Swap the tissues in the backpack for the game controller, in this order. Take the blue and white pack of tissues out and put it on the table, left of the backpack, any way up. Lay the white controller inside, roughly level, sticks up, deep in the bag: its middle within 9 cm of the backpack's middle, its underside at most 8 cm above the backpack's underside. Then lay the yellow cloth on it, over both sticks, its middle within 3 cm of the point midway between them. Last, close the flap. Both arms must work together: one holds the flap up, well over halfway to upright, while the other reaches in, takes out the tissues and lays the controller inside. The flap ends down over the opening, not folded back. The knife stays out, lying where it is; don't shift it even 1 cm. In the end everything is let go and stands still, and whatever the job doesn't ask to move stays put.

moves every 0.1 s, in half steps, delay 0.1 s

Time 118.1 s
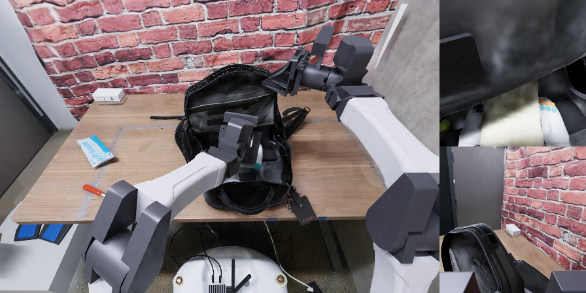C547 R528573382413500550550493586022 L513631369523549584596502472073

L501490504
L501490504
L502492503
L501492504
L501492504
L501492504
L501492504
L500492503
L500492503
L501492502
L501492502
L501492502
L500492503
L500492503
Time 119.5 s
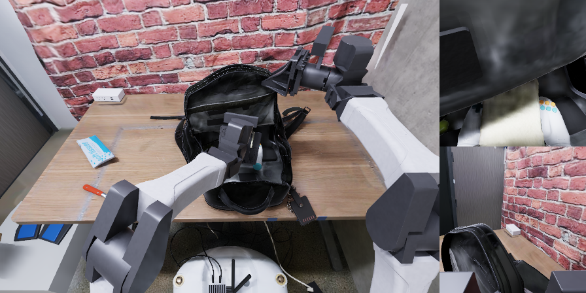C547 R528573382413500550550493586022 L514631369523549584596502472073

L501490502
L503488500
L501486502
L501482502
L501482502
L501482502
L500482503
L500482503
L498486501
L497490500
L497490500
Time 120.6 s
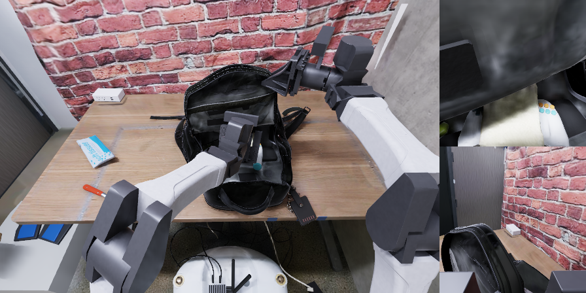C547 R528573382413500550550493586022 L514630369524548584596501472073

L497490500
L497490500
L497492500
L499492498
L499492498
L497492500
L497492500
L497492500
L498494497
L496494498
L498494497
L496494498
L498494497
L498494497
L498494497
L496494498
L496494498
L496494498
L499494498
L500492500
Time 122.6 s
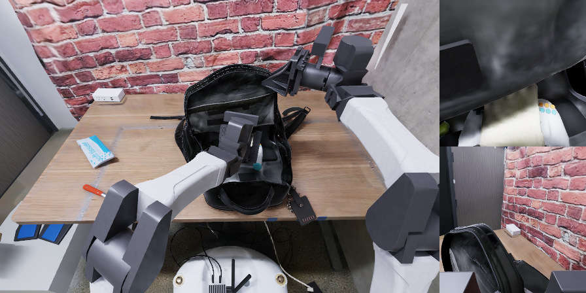C547 R528573382413500550550493586022 L514630369523549584596502472073

L500490500
L500490500
L500492500
L500492500
L500492500
L500492500
L500492500
L500492500
L500492500
L500492500
L500492500
L500492500
L500492500
L500492500
L500492500
L502492499
L500492500
L500494500
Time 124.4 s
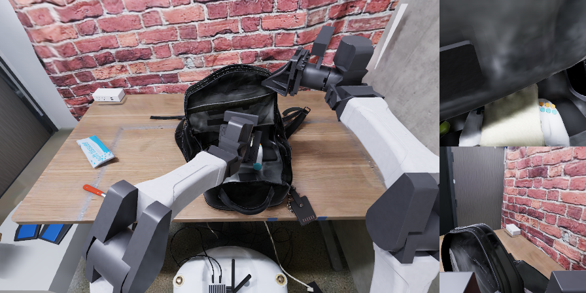C547 R528573382413500550550493586022 L514630369523549584596502473073

L500496500
hold
hold
hold
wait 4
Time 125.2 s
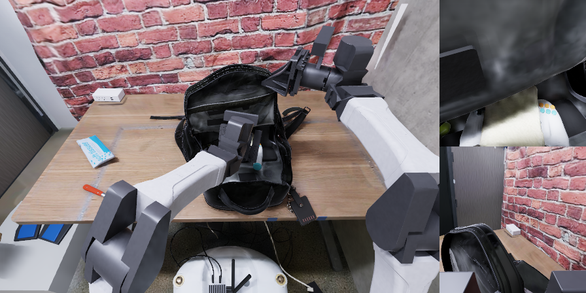C547 R528573382413500550550493586022 L514629369523548584596502473073

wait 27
L499500498
L499500496498500501500
L501500494
L499500493
L500500490496500501500
L498502488
L498506488
L500506490
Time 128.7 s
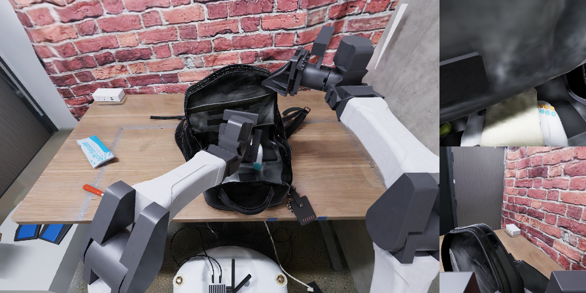C547 R528573382413500550550493586022 L514628369523548585596501473073

L500510490495500504500
L500510490495500504500
L500510490495500504500
L500510490495500504500
L501510492
L501510492
L501508492
L501508492
L501508492
L501508492
L501508492
L501508492
L501508492
L502508493
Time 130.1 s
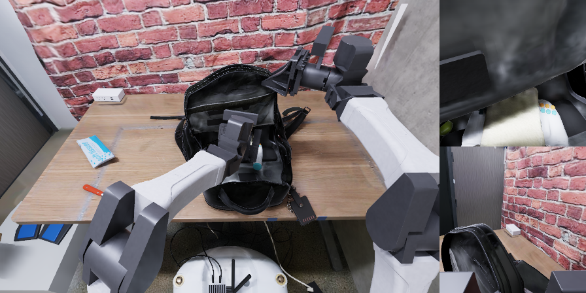C547 R528573382413500550550493586022 L513629368522549584596501474073

L501506494
L500504497
hold
hold
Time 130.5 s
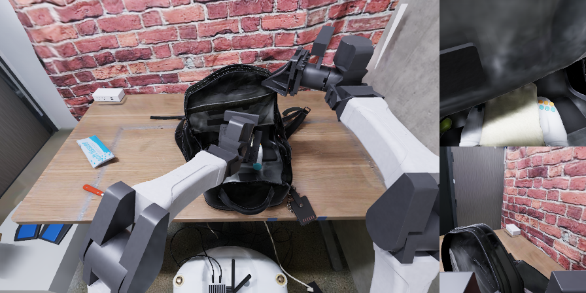C547 R528573382413500550550493586022 L513629368522550584596502473073

L500502497
L499502496
L501502494497500500500
L499502493
L498502491496500501500
L498502491
L499502493
L499500496
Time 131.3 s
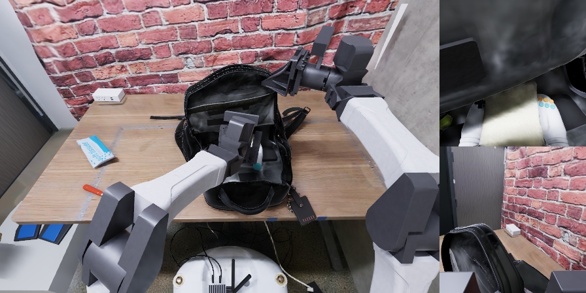C547 R528573382413500550550493586022 L513629367522551583596502473073

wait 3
L499502496
L499502493497500502500
L498504491
L498504491
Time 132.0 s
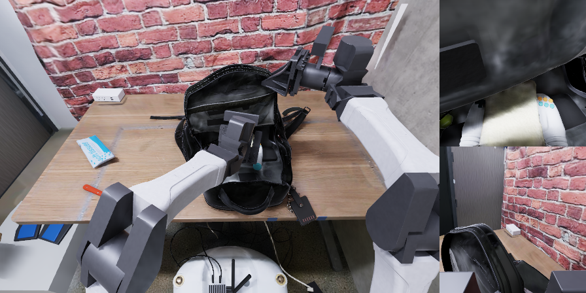C547 R528573382413500550550493586022 L513629366522552583596502473073

L498504491496500501500
L497502492
L498502494
L499502496
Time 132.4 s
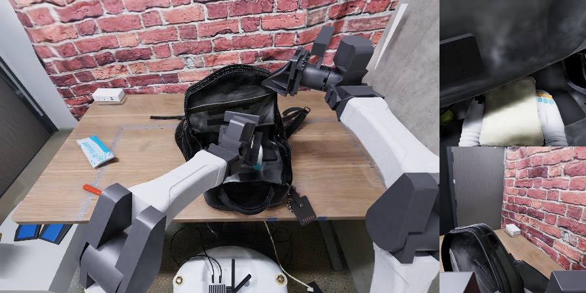C547 R528573382413500550550493586022 L513629365522553582596502473073

L500504497
L500504497
L499504498
L499504498
L499504498
L499504498
L502504499
L499504498
L499504498
L500504500
L502504499
L500504500
L500504500
L499504498
L500504500
L499506498
L499504498
L502504499
L500504500
L500504500
L500504500
L500504500
L500504500
L499502493
L499502486
L497498477
L496492473
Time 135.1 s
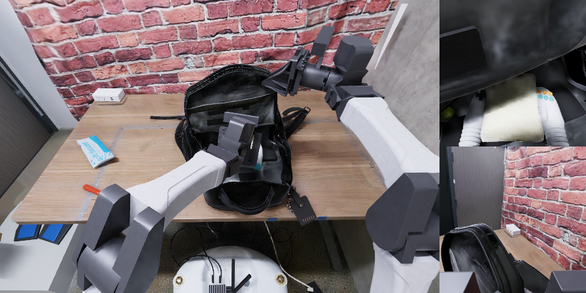C547 R528573382413500550550493586022 L512630363521555581596502473073

L492474461
L487462452
L481440438
L480426429
